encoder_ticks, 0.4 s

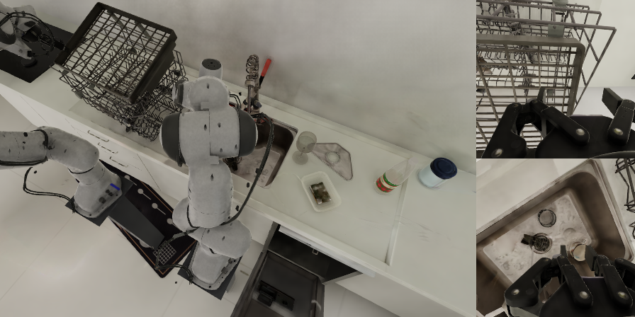R joints -1 9 33 -128 6 142 57, 468 17 407, 1 19 -98, 53 83 17, 36. L joints 3 -37 42 -136 6 130 41, 352 653 638, 49 2 -87, 0 100 2, 89. Camera -160 -481 1370, 45 24 -86, 47 -88 0
2035,2152,2428,589,2122,3665,2702,36,2086,1622,2531,500,2118,3523,2510,89

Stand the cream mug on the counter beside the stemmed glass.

2128,2360,2345,773,2021,3656,2918,35,2086,1622,2531,500,2118,3523,2510,89
